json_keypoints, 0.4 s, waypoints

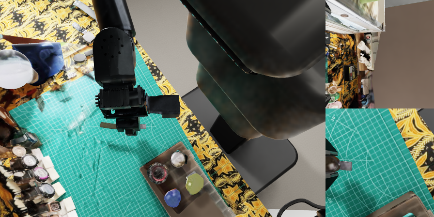R 174 -141 46, 0 1 -100, 54 84 1, 26. L 262 234 294, 96 -13 -23, -14 -99 -1, 107. Camera 227 83 830, -18 -26 -95, -82 58 0
{"right": {"points": [173.5, -142.1, 166.0, 161.5, -160.8, 45.8, 186.1, -122.1, 46.1]}, "left": {"points": [146.3, 249.8, 322.4, 253.1, 171.2, 293.6, 270.8, 296.5, 295.3]}}

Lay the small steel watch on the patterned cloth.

{"right": {"points": [172.4, -151.3, 192.1, 167.9, -159.0, 72.0, 178.6, -142.2, 72.1]}}
